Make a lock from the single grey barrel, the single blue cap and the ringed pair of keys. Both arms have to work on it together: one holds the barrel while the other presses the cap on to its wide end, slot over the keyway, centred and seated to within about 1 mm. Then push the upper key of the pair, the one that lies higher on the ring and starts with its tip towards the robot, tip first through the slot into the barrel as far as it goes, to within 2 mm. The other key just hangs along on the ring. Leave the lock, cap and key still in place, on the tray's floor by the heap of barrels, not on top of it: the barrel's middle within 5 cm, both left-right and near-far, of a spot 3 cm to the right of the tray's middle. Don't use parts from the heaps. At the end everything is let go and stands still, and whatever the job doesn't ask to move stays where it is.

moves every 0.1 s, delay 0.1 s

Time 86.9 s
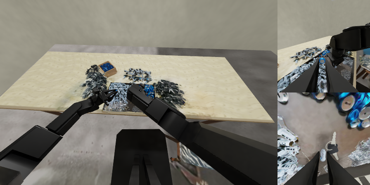C560 R497652312500600500585500448019e546596267 L464612312581501559559500419015e391580223

R501498503
R499498501
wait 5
R500499501
hold
R500499501500499500495
R500500500499499500495
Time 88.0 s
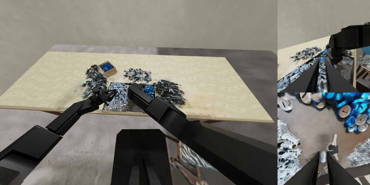C560 R498652314500600500585500448018e547595269 L464612312581501559559500419015e391580223

hold
hold
hold
hold
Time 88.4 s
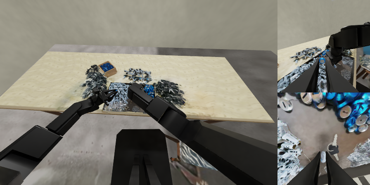C560 R498652314500600500585500448015e547595269 L464612312581501559559500419015e391580223

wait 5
R500499500500500500485
R500499500500500500485
R500499501500500500489
R500499501501500500489
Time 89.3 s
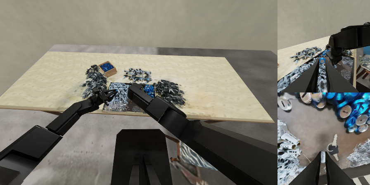C560 R498652314501600500585499448011e547595269 L464612312581501559559500419015e391580223

R500499500501500500489
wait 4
R500494499 L506499500502499502490
R500488499 L513498499504498503490
R503482503503500502490 L520496496505499503490
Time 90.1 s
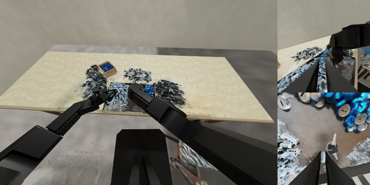C560 R498651313500600498585499447012e548595269 L464612313580501560560502420015e392581222

R505475509506500504490 L521494495505499502490
R510469511509500508490 L519494496504499503490
R513466511511500511490 L520495495504499503490
R513466507512501513490 L520494495505499502490
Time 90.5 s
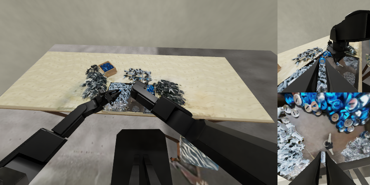C560 R502641316491599507584511447012e557596268 L471612313577502563563512423015e396585221

R513471502511502514490 L521495494505500502490
R509477499510502515490 L521496494504500503490
R509480501510503515490 L521496494504499503490
R508483500510503516490 L522495493505500503490
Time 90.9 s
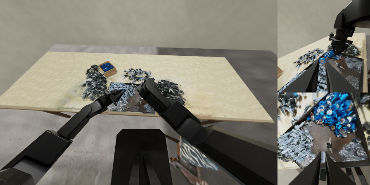C560 R507632319476595521580532449012e565600261 L476611313575502566564519426015e399588219

R509483500510503516490 L522496493504500503490
R511485500510504516490 L521496494504499503490
R510486502510504516490 L522495494504499502490
R509488501510504515490 L523496493504500502490
